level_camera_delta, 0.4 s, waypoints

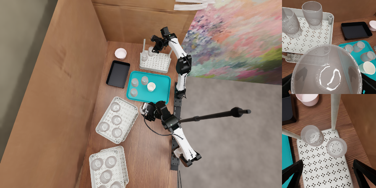R 130 1114 752, -50 84 20, 42 4 91, 82. L 30 955 152, -67 66 33, 39 -6 92, 71. Camera 1310, 0 96 27, 100 0 0

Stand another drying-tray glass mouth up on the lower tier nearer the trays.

R505522517500499494501 L486487488496494512482
